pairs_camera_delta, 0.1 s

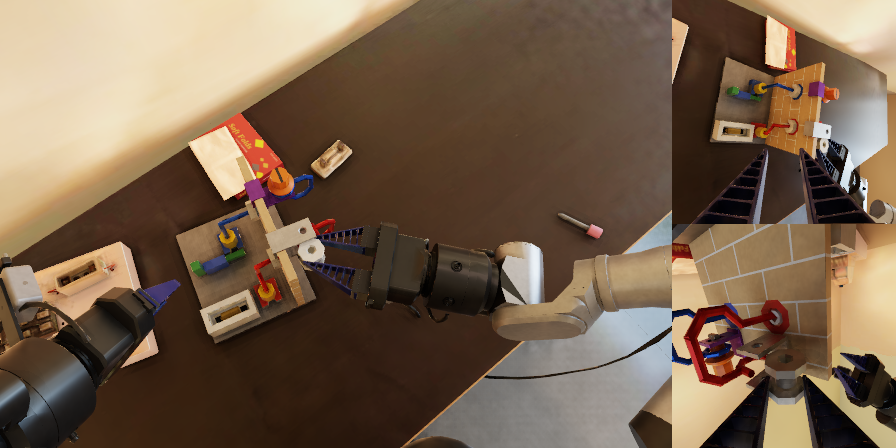R -31 39 672, -98 -17 10, -20 87 -44, 34. L -198 81 566, 25 -38 89, 62 -65 -45, 34. Camera 810, 0 -35 -94

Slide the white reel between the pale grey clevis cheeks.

R: position x=-3 y=-4 z=+2 rotation rx=+4.0 ry=-1.6 rz=+1.1 grip=-34 | L: position x=+0 y=+0 z=+0 grip=+1
